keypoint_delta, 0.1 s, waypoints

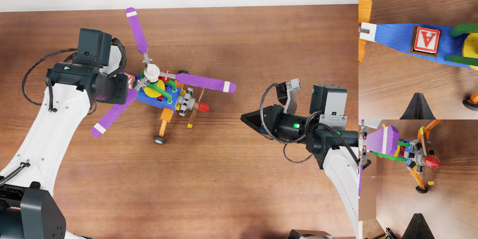R 153 731 282, -77 49 40, 54 84 1, 0. L -165 736 359, 6 92 38, 99 0 -15, 0. Camera 904, -1 93 36, 100 1 0

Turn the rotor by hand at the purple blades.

R500500500499500500500500500 L516485476505495509505495510
